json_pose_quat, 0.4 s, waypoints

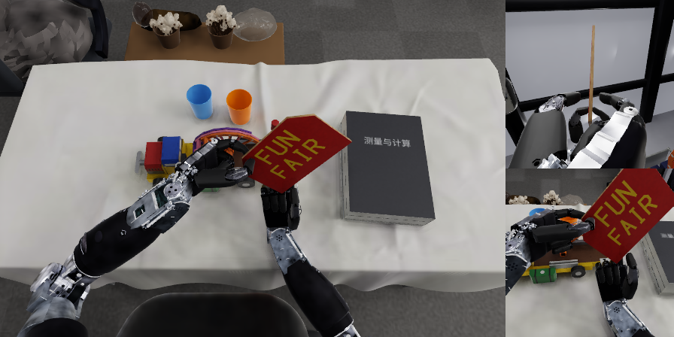R 352 -101 178, 26 0 96, 96 5 -26, 26, tips 28 18 144, 16 66 141, 2 26 75, -14 30 76, -32 34 79. L 371 -28 248, 11 -98 14, 95 7 -29, 4, tips -16 34 137, -5 63 133, 6 33 70, 22 35 69, 39 39 69. Camera 112 -23 772, 42 0 -91, -1 -100 0
{"right": {"position": [0.352, -0.101, 0.178], "rotation": [0.719, -0.093, 0.095, -0.683], "gripper": 0.026, "thumb": [0.028, 0.018, 0.144], "index": [0.016, 0.066, 0.141], "middle": [0.002, 0.026, 0.075], "ring": [-0.014, 0.030, 0.076], "little": [-0.032, 0.034, 0.079]}, "left": {"position": [0.371, -0.028, 0.248], "rotation": [0.483, 0.358, 0.549, -0.581], "gripper": 0.004, "thumb": [-0.016, 0.034, 0.137], "index": [-0.005, 0.063, 0.133], "middle": [0.006, 0.033, 0.070], "ring": [0.022, 0.035, 0.069], "little": [0.039, 0.039, 0.069]}}

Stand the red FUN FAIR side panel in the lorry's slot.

{"right": {"position": [0.350, -0.100, 0.166], "rotation": [0.719, -0.095, 0.096, -0.682], "gripper": 0.033, "thumb": [0.028, 0.019, 0.143], "index": [0.016, 0.065, 0.141]}, "left": {"position": [0.370, -0.028, 0.248], "rotation": [0.482, 0.359, 0.549, -0.581], "gripper": 0.000}}
